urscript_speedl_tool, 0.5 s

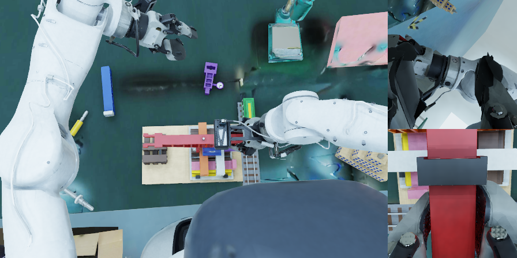R 105 886 204, -51 86 -1, -1 0 100, 28. L -15 704 397, 84 54 -2, 51 -77 38, 41. Camera 1050, 0 97 26, 100 0 0

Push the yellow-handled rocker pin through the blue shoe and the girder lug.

speedl(in_tool([-0.004, -0.002, 0.007, 0.00, 0.00, 0.00]), a=5) # right
rq_move(255) # right
speedl(in_tool([0.000, 0.000, 0.000, 0.00, 0.00, 0.00]), a=5) # left
rq_move(167) # left
